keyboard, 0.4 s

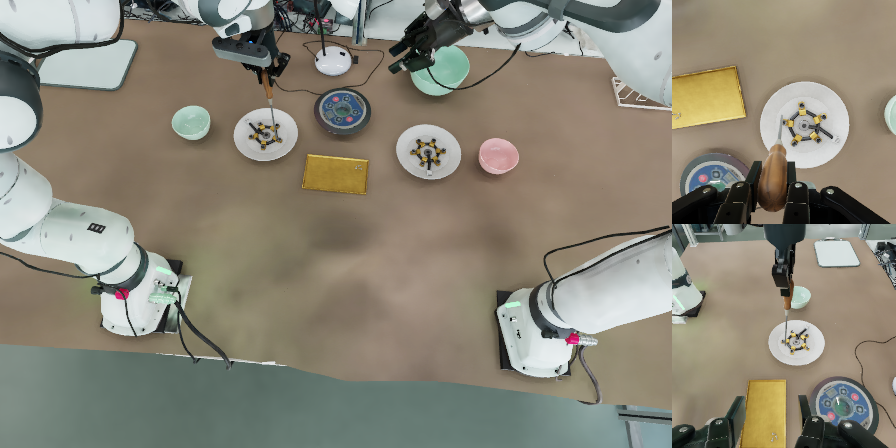R 138 626 672, -71 71 5, 7 0 100, 49. L -166 731 714, -2 100 1, -97 -2 26, 24. Camera 1044, 1 92 40, 100 -1 0

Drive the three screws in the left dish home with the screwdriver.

R> x1 L> q42 x24
